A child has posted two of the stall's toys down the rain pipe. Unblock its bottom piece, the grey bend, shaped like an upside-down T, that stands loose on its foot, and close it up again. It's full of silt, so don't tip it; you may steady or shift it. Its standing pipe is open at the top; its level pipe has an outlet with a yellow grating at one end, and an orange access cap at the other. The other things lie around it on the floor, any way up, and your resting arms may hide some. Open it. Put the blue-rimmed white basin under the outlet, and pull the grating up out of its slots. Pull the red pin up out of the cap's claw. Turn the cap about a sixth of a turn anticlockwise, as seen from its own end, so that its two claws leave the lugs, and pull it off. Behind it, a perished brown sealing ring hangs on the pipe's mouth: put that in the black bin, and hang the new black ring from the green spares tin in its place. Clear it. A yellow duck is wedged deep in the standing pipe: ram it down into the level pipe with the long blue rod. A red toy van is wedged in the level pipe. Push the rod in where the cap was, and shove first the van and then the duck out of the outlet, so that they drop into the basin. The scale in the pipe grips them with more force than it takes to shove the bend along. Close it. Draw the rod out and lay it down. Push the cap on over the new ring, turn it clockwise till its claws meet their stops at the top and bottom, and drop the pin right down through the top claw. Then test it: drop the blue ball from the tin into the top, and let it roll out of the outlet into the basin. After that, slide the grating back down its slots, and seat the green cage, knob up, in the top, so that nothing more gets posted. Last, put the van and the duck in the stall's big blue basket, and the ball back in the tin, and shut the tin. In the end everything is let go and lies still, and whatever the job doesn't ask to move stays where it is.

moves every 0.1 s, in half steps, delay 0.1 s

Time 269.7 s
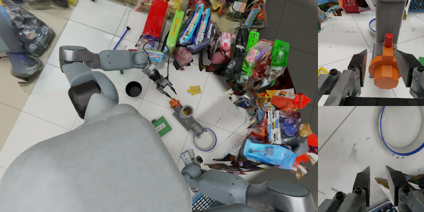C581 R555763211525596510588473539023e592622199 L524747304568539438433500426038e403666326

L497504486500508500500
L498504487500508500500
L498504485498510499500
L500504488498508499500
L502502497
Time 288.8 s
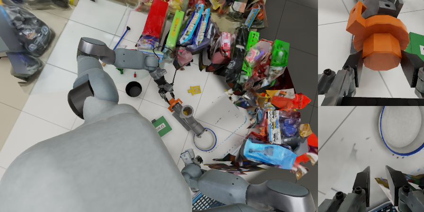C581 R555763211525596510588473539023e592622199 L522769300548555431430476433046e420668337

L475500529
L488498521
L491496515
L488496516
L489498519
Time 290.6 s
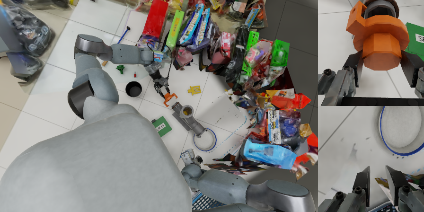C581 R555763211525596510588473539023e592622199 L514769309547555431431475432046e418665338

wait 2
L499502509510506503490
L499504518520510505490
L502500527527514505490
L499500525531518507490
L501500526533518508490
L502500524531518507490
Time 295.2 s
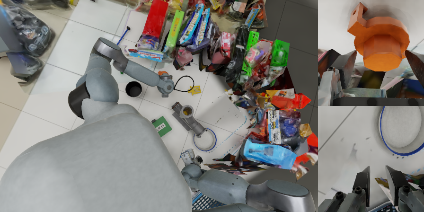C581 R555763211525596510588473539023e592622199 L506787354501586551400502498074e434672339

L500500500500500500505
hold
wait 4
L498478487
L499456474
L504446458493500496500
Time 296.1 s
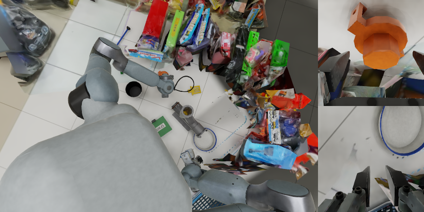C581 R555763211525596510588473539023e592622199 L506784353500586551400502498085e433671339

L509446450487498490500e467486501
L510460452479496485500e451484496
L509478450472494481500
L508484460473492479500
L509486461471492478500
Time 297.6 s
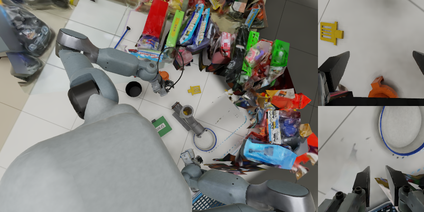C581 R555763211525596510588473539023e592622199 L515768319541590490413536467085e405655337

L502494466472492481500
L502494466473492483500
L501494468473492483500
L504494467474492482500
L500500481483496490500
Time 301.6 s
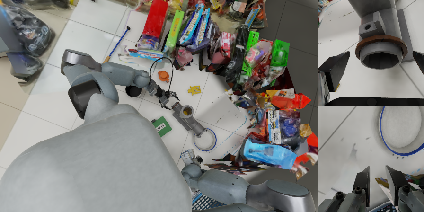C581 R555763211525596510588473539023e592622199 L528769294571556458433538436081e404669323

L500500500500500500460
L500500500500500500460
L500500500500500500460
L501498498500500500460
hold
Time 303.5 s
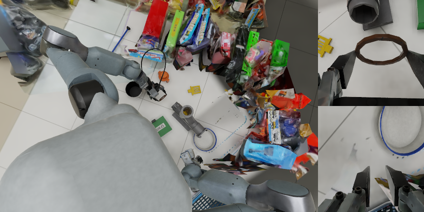C581 R555763211525596510588473539023e592622199 L505766307557575467426531440068e397645336

L444482515511502521490
L438484521513502522490
L445486518512502519490
L443492517512502519490
L438494518513502522490
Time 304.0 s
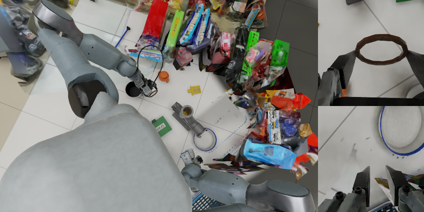C581 R555763211525596510588473539023e592622199 L489763313542588476420522444068e401626345

L445496518512502519490
L446498516512502519490
L436502520513500522490
L441504516511500521490
L444506515512502519490
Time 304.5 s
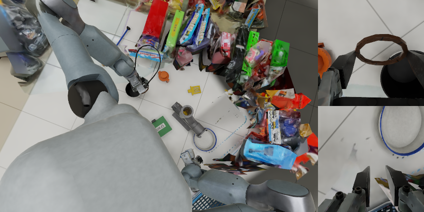C581 R555763211525596510588473539023e592622199 L475763318526596486417514446068e408615351

L445506514510502518490
L451506512509502517490
L461504511508500514490
L472504509505500510490
L476504504504500509490
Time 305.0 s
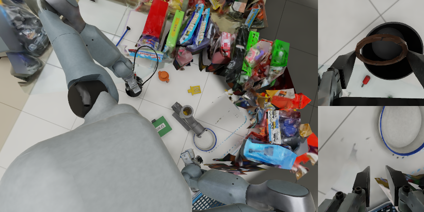C581 R555763211525596510588473539023e592622199 L461765323509599495415506448068e410613352

L481504505503500507490
L487502506502500504490
L487500506504500505490
L484502507504500505490
L487502502502500504490
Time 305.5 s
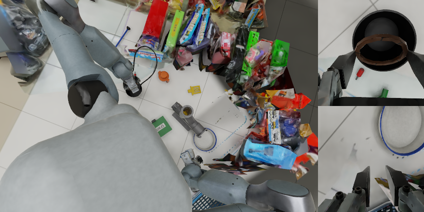C581 R555763211525596510588473539023e592622199 L456766325504600499415503448068e409614352

L486502503501500505490
L491502499
hold
L502500504
L502500504
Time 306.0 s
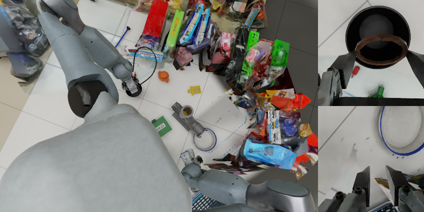C581 R555763211525596510588473539023e592622199 L454766325501600499415500448068e408615351

L502500504
L502500504
L502500504
L502500504
L502500504
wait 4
L502524497
L506550494
L506564494
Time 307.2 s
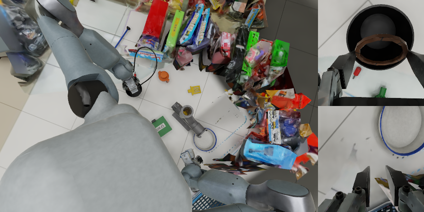C581 R555763211525596510588473539023e592622199 L454768325501600500414501449068e406617350

L504560500
L497540501
L497532501
L498534499
L498534496
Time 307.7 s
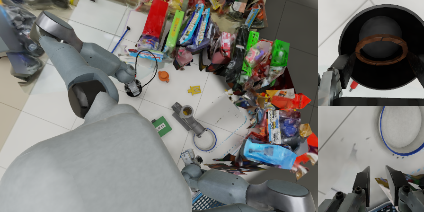C581 R555763211525596510588473539023e592622199 L455781325501600500415501448068e397635340

L497522498
L498518499
L497516498
L497516498
L497516498e491520483
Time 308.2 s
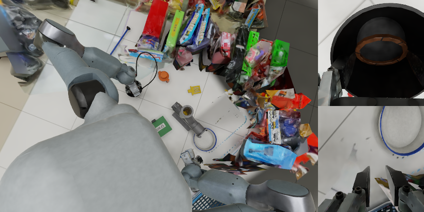C581 R555763211525596510588473539023e592622199 L455786325501600500415501448068e396641337

L498516496e491520480
L498516496
L498510499
L498504499
hold
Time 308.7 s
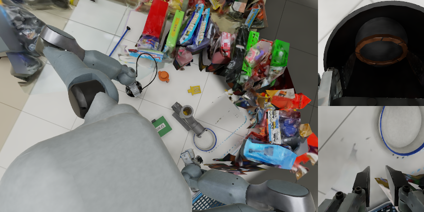C581 R555763211525596510588473539023e592622199 L455789325501600500415501448068e395645334

L498502496
L498502496
L498502496
L498500496
L498500496
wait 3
R474504517504496509524 L499500497500500500514
R448510532506492518524 L501500498500500500507
R461508526503494514516
R462508528504496512500
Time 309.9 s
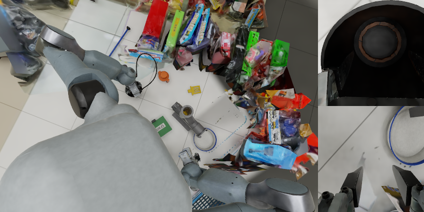C581 R548764214518598513589478541044e592623200 L455790325501600500415501448074e394645334

R449510537507494516500
R438512544507492519500e499518497
R465508528503494511500e500514488
R466510526503496511500 L500486500
R454512538504496512500 L500474500
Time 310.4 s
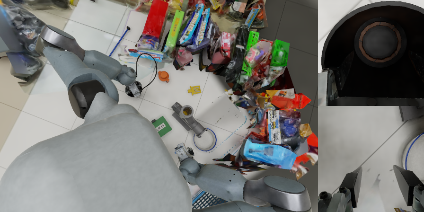C581 R537766222505598517588488545045e591625201 L455789324501600500415501448074e394644334

R442512546505494515500 L501466503
R461508530504496509500 L503478502
R467508531505496508500e497524489 L503472502e495476504
R453510539503496511500e496534488 L501458503e496462511
R445510549504496512500 L501448503
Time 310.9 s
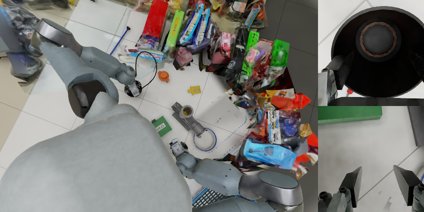C581 R526769230494598520587495549045e590630203 L455782324501600499415500448074e394638337

R466506533503498507500 L503468502
R466508533503498507500 L502474501
R454510542502498508500e489538503 L499468502
R444512550504496509500e486546503 L502462504
R466508533503498507500 L503476502
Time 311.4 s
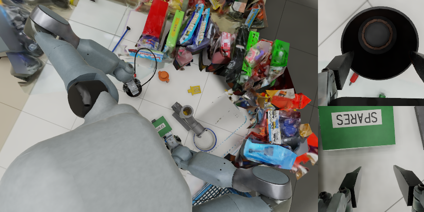C581 R515771240486596522586501552045e588638205 L455773324501600499415500447074e396629341

R468508534 L502492501
R459508545501498503500
R445508556503498507500e478544517
R469508535e487534499
R468508534
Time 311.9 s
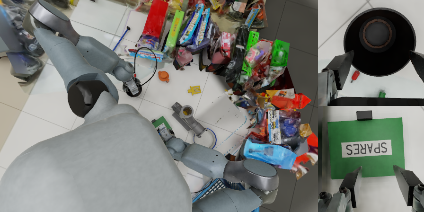C581 R504773250482595524585503553045e584646210 L455771324501600499415501448074e398626343

R461508542501498503500 Le491504492
R457506549 Le489504491
R470508538e480532509
R475506529501500503500e486530501
R477504523
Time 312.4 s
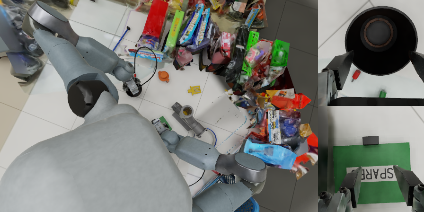C581 R496774259480595524584505554045e579653214 L455771325501600500415501448074e397626342

R486504520
R485504517
R490504513
R490504513
R491504511
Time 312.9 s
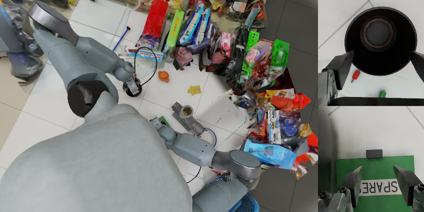C581 R492775263479595524584505554045e576656216 L455771324501600500415501448074e396626342

R490502513 Le489504491
R494502510 Le490506489
R499502506e498508492
R502502501e502506489
hold
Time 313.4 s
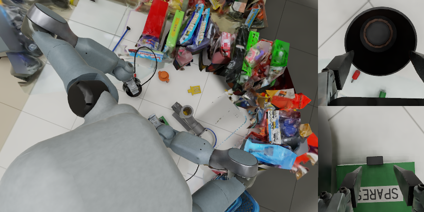C581 R490775265479595524584505554045e575658217 L455771324501600500415501448074e395627341

hold
hold
R498522499
R497540498500498500500
R498530496
R497526501
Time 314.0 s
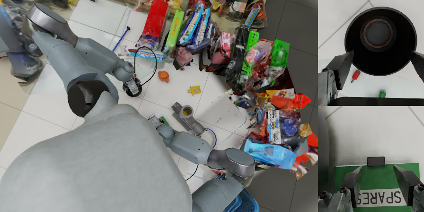C581 R490779265478595524584505555045e573660217 L455771324501600500415501448074e395627341

R493526508
R494528506e484526492
R498516503e491520488
R498514503
R497514505
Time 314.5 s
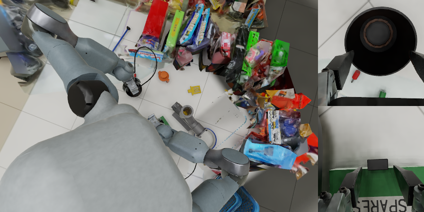C581 R489785266478595524583505555045e571664216 L455771324501600500415501448074e395627341

R497514505
R495514504
R495516504e491516492
R496514502e490518489
R499508502
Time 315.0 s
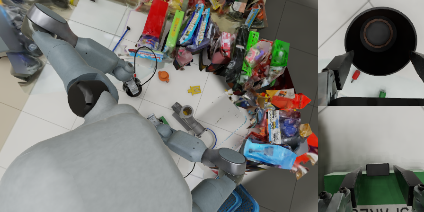C581 R488788268478595524583505555045e569666216 L455771324501600500415501448074e395627341

hold
hold
hold
R500500500500500500460
R500500500500500500460
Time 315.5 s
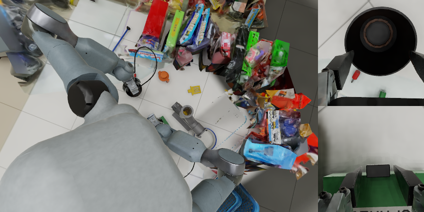C581 R488789268478595524583505555040e569667215 L455771324501600500415501448074e395627341

R500500500500500500466
R500500500500500500472
R500500500500500500472
R500500500500500500472
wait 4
R500482500508500507490
R501462498516500512490
R503456495523500516490
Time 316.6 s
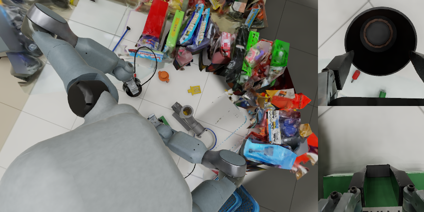C581 R488787268476593528583505555030e570667212 L455771324501600500415501448074e395627341

R500460493525500517490e531492425
R502464489525500517490e525496419
R499464490524500519490
R500464488524500519490
R504466486524500519490
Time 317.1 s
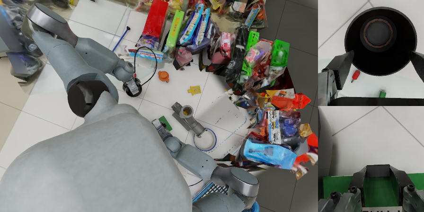C581 R489778267462579548582505556030e577663196 L455771324501600500415501448074e395627341

R508468484525500517490
R509470485525500517490e506496440
R513474482525500517490e501500440
R513474482525500517490
R513476482525500517490
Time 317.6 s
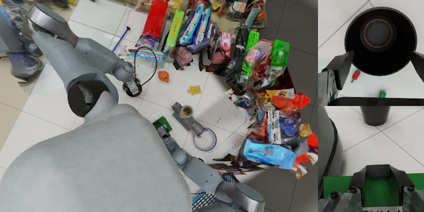C581 R491771264450559564581505558030e579662182 L455771324501600500415501448074e395627341

R514478480525502517490
R514486480521502515490
R510494483514500511490
R508496486513500510490e483516466
R505494491511500509490e482516464
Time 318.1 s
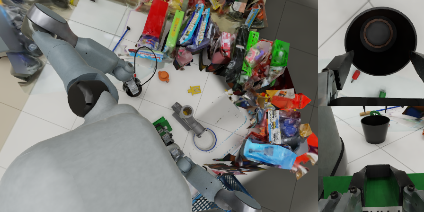C581 R493767260444539573581505559030e577664175 L455771324501600500415501448074e395627341

R509496494509502508490
R508492495512500507490
R507492492514500508490
R505496496509500505490e484514476
Re489508479
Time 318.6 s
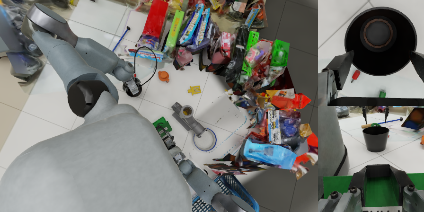C581 R495765258441527576580505560030e574668170 L455771324501600500415501448074e395627341

hold
hold
hold
R502500501500500500518
R502500501500500500518
R502500501500500500515
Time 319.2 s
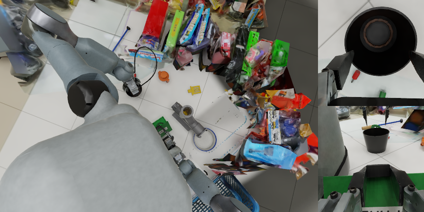C581 R495765258441526577580505560036e572668167 L455771324501600500415501448074e395627341

R500498500500500500505
hold
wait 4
R507498492495500497500
R511494486490500494500
R509490485491500495500
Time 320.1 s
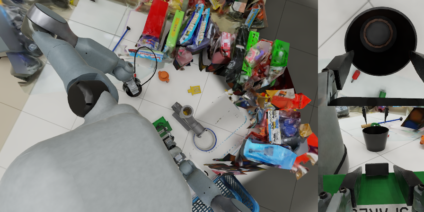C581 R496765257442530576580505559045e573667166 L455771324501600500415501448074e395627341

R502490489e497490466
R499494495486500492500e501482463
R498496499477502484500
R494478506477500484500
R494478506474500485500
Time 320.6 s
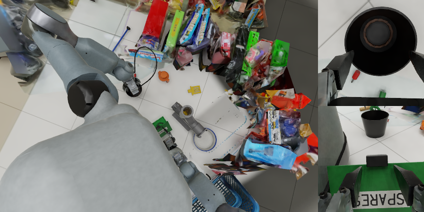C581 R497765254446546570581505558045e576661160 L455771324501600500415501448074e395627341

R495482501474498485500
R492482502477498484500
R495484501475498483500
R490484501475498483500
R491482506480498486500e504500516
